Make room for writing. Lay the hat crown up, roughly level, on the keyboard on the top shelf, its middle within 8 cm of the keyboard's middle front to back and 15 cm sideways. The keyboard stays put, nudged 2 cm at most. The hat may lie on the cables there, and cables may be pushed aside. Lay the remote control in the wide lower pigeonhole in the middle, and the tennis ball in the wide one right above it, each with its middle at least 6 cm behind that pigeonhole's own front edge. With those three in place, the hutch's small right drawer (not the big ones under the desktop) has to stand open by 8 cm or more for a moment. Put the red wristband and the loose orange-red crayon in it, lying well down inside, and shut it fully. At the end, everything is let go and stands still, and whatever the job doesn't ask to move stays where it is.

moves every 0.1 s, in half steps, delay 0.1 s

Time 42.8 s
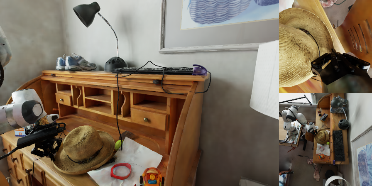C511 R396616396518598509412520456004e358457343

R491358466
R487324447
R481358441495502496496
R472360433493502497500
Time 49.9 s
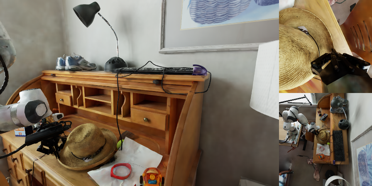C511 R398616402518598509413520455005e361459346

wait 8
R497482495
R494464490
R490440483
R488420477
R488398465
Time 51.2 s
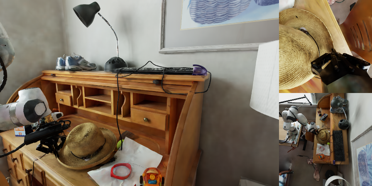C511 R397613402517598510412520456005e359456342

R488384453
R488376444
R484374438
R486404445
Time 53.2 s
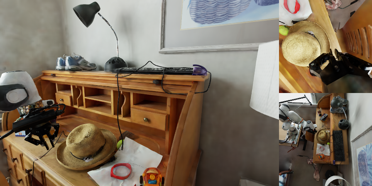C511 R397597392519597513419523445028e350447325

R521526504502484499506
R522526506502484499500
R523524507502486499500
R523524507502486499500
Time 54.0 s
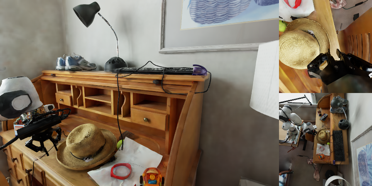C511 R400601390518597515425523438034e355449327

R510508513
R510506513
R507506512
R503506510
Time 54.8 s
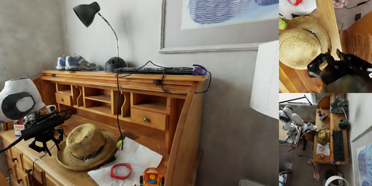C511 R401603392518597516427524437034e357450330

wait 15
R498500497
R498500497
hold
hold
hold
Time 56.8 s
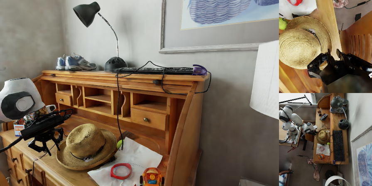C511 R401602392518597516427524436034e357450329

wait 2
R503514501
R507528503
R507540508
R506552515
R507558524
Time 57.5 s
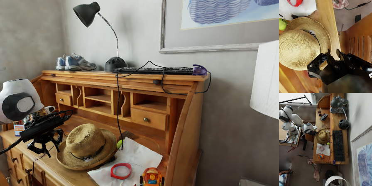C511 R401604390518597516428525435034e358451331

R511558526
R511554526
R512542523
R511536522
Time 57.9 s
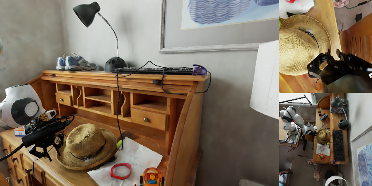C511 R402610391518597516427524436034e360454338

R511534519
R511534519
R510536517
R510534517
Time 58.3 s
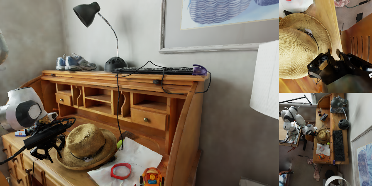C511 R402612392518597516427524436034e360456341

R508530516
R509524515
R508518514
R508516514
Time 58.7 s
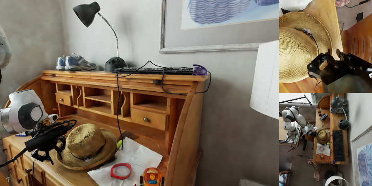C511 R402614392518597516427524436034e360458345

R508514514499502498466
R505514513500502500466
R505514513500502500468
R503512510500502500478
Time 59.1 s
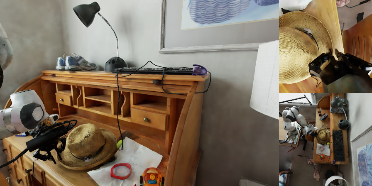C511 R403615393518597516427524436013e360459346

R501508506500502500487
R500506500500502500492
R499506498500502500493
R498506497498500501493
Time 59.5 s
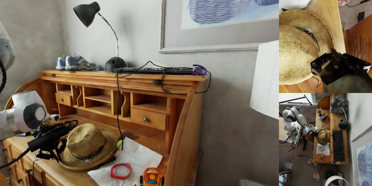C511 R404615394518597517427525437007e360460347

R498506497
R500506496
R500506496
R500506496
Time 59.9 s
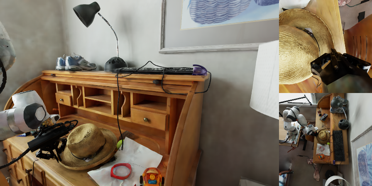C511 R404615395518597517427525436007e360460347

R499506494e501502502
R499506494e501502502
R499506494
R498506489
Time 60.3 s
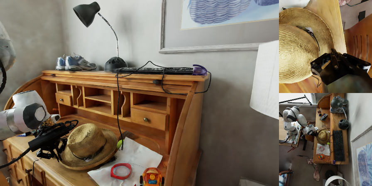C511 R404615396518597517427525437007e360460348

R496506486
R496506486
R496506486
R496506486
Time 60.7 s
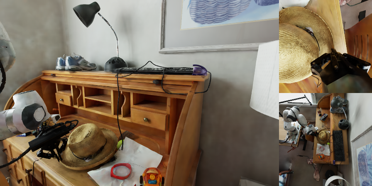C511 R404615396518597517427525437007e360460348

R498504485
R498502485501500495493
R499498487506500490493e433516556
R499496487510500485493
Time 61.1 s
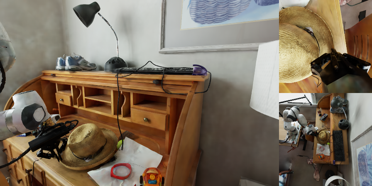C511 R404615396519596518427526437007e358460349

R497494490510500482493
R496492493510498482494
R500486496513496483494
R504482495515496482494
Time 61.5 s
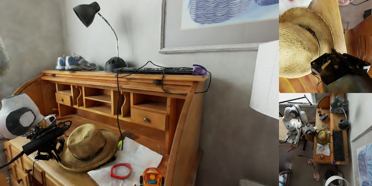C511 R403615395527594523428535440006e346465360

R506480494515498482494
R504482495511498487494e497498499
R498486497507496491494e511488487
R495484499505496497494
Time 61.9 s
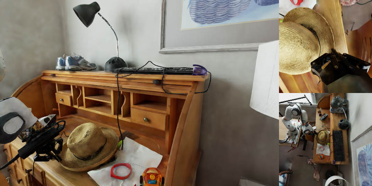C511 R404615394535590527432544442006e340469366

R497482499505496501494
R498480501505498501494
R497478502507498503494e514478477
R495480503
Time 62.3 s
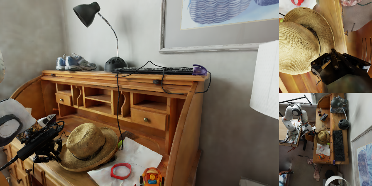C511 R405615394535589528433545441006e341469366

R491484505
R493488504e498488489
R496494500e492496498
hold
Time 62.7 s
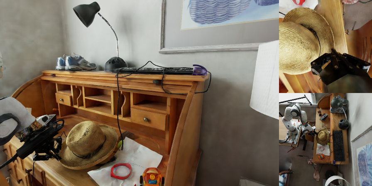C511 R404612395534589531433546442006e343467363

R499506498
R501506497e486508511
R502506499e486508511
R502506499
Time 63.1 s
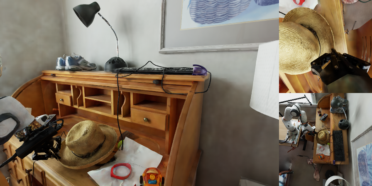C511 R404612394534589531433546442006e343466362

R502506499
R502506499e486508511
R503506501e486508511
R503504501e486508511
R503504501
R502502503
R501502506e487508510
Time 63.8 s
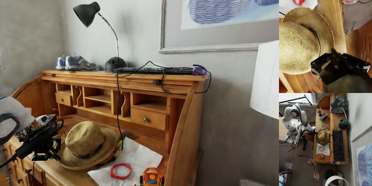C511 R404612394534589530433545441006e343466362

R501502506e487508510
R501502506
hold
Re491504505
Re491504505
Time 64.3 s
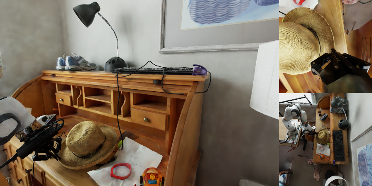C511 R404613394534589530433545441006e343466363

Re490502503
Re490502503
R494488501496506505494
R489476504493510509494
R483462510491514512494
R474448515492514514494
R472440515493514516494
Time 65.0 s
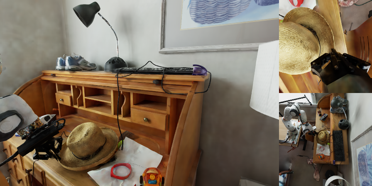C511 R404612395533591524429541443006e342463359

R469438511494514517494
R469440507492516519494
R468440505492516519494
R473454505497510514494
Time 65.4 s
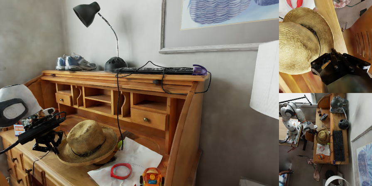C511 R401606397528595517422532447006e343455347

R477468504499506510494
R481482500501502506494
R485492498
R488496496
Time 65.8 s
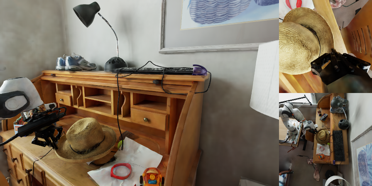C511 R399601398525596515419529449006e343451339

R490496494
R490496494
R492496495
R494496494
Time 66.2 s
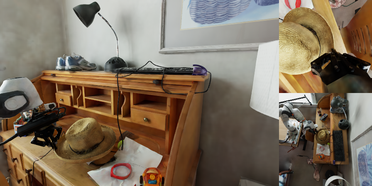C511 R399601398524596515419528449006e343450339

R498498497
hold
hold
hold
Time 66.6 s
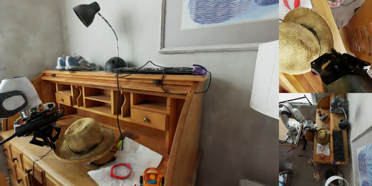C511 R398601397523596515418528450006e344450338

hold
hold
hold
R497472495499500498494
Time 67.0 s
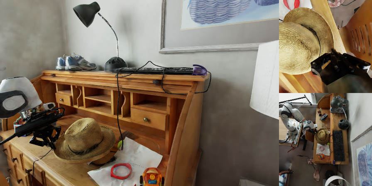C511 R398601397523596515418528450006e344449337

R492444491499504498494
R485412486500506500494
R473388486501510502494e586470262
R469368483503514505494e609488215
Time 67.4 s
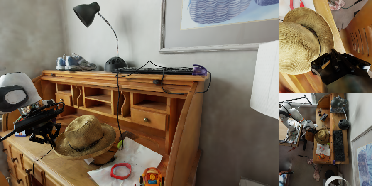C511 R398596395525596513419528448006e344447329

R478348483508516505494e606512199
R489328490514516503494
R494358506520512502494
R497362502516512500494
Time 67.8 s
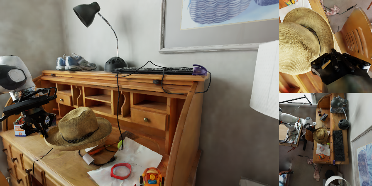C511 R395579391524597508416525451006e354446298

R502372492512510497494
R503368486506508494495
R510360489506506494495
R518354491506506494495
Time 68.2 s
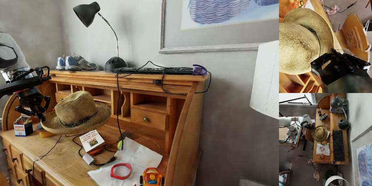C511 R395557390526596512415529457006e356453273

R528352492506502494495
R533352492505502492495
R535354496505500492495e483518464
R536354497505500492495e480508479
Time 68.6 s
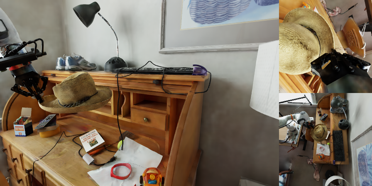C511 R398538388529595514415532458006e355459262

R537356499504502491495
R538356501502502492495
R543358509502502492495
R550360517502500492495
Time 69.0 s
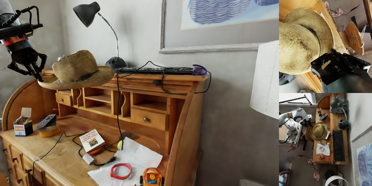C511 R403517385532593517416536459006e352461258

R569374533499502491495
R584386550499502491495
R590418569498502492495
R591446586497502495495
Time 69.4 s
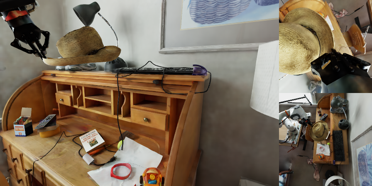C511 R412498385536591521418541460006e352460259

R589468591495502496495
R589482598495502496495e513440627
R592486603497502495495e508442630
R592490603499502494495
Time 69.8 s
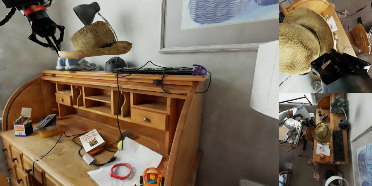C511 R423493392535591520418540460006e354454269

R595492604499502491495
R595492604499502491495
R594490602499502491495
R596488601498502489495
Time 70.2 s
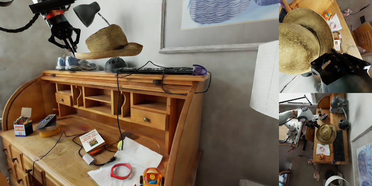C511 R434494401535592520418540460006e356449282

R597486603498502489495
R596484601499504487495
R597480600498504485495
R599474599496504481495e421490722
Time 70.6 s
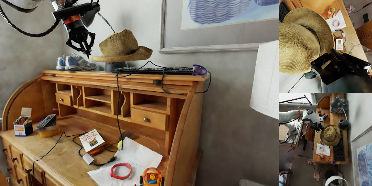C511 R445496410532592522417538460006e356447298

R598468598497504479495
R602466597495504475495
R609478596489506474495e442556749
R606488591486506473495e476572722
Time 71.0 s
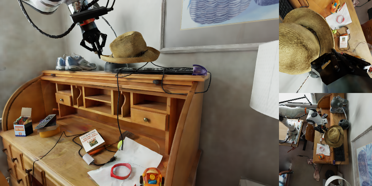C511 R457494421530591527416539462006e349447323

R592512580483506480495
R572528569483504487495
R553530557483502491495
R537528546487502494495
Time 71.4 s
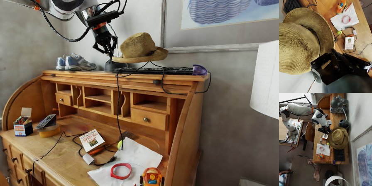C511 R467497427534591523417541462006e348453342

R525526538488500496495
R516524535491500496495
R511516531492500495495
R510514529493500497495
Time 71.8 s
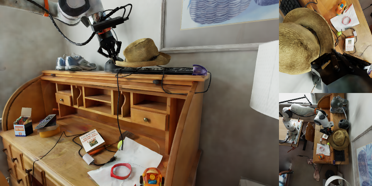C511 R470501429533592520417538460006e350457348

R509514530493500497495
R509516530493500497495
R510520532492502495495
R510522532492502495495
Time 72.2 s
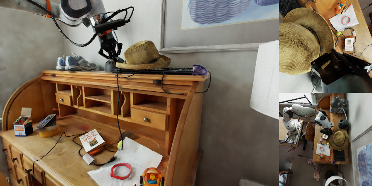C511 R471504429530593519416536460006e352458350

R510518532492502495495
R509512530494502494495
R508508528494500494495
R506508526494500494530
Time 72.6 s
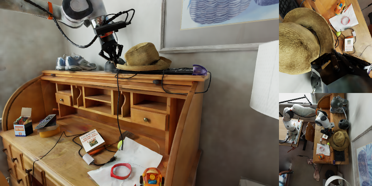C511 R471505430530594518416535459006e352459351

R506508526494500494530
R505508527494500494529
R504510523495502496520
R503510517496502498511
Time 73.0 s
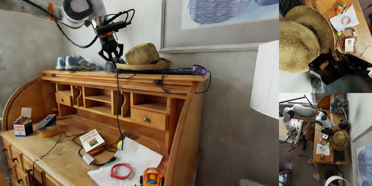C511 R471505432531593517417536458033e353460352

R504506507
hold
R501496497
R498494497
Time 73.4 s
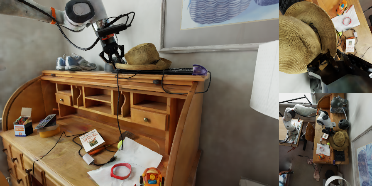C511 R472507433532593515417536458036e353462355

R496494498
R495498499
R493498500
R493500500
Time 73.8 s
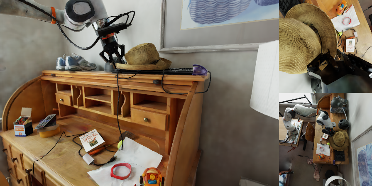C511 R472506433533593515416536459036e354462355

R493500500
R495500499
R495500499
R495500499
R496502500
R496504500
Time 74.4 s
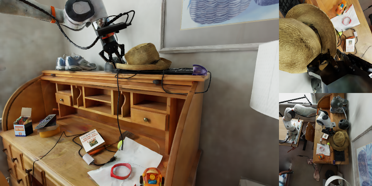C511 R472505433532593516416536459036e354462354

R497504499
R499504498
hold
hold
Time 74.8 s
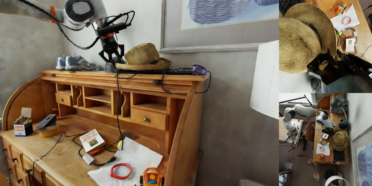C511 R472506433532593516416535459036e353462354

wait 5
R491472493
R480444486
R465440461
R454448434
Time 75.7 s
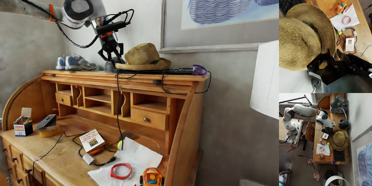C511 R470503433532593517416536459036e352460352

R446466418
R442490411
R442504411
R442512411e510434310
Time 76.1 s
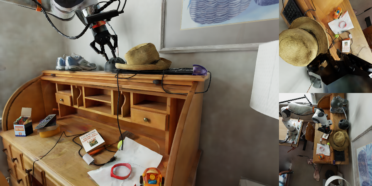C511 R464496422533593514417536458036e347453342

R451514434507500503500e528450325
R448516440515506502500
R443512441521512499500
R441514440522516498500e555500288
